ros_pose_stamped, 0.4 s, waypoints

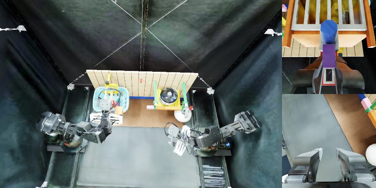R -43 -177 302, 21 45 -87, 90 -43 0, 29. L 81 158 429, 79 -3 -61, 4 100 0, 10. Camera -216 12 1228, 44 -1 -90, 2 -100 2
right_pose: {position: {x: -0.0427, y: -0.1773, z: 0.3017}, orientation: {x: -0.817, y: -0.516, z: -0.218, w: 0.139}}
right_gripper: {position: 0.0290}
left_pose: {position: {x: 0.0810, y: 0.1581, z: 0.4292}, orientation: {x: 0.018, y: 0.896, z: -0.010, w: 0.443}}
left_gripper: {position: 0.0099}

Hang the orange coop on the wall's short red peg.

right_pose: {position: {x: -0.0428, y: -0.1773, z: 0.3018}, orientation: {x: -0.817, y: -0.516, z: -0.218, w: 0.138}}
right_gripper: {position: 0.0302}
left_pose: {position: {x: 0.0830, y: 0.0633, z: 0.3783}, orientation: {x: 0.012, y: 0.896, z: -0.009, w: 0.445}}
left_gripper: {position: 0.0000}
